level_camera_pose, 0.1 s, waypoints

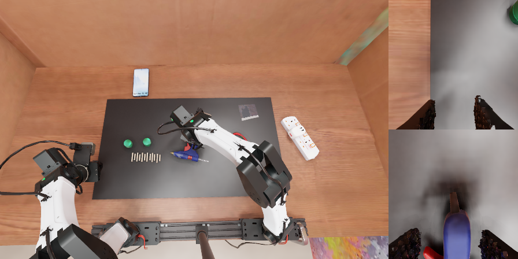R 17 805 275, 4 98 22, 94 4 -35, 48. L -359 765 147, 0 91 40, 100 0 2, 30. Camera 853, 1 93 36, 100 -1 0
R504701319504598522594504465048 L410691287500591540600500502030

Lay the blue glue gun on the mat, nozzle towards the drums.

R521686307502597523594506466048 L410691287499591540600500502030
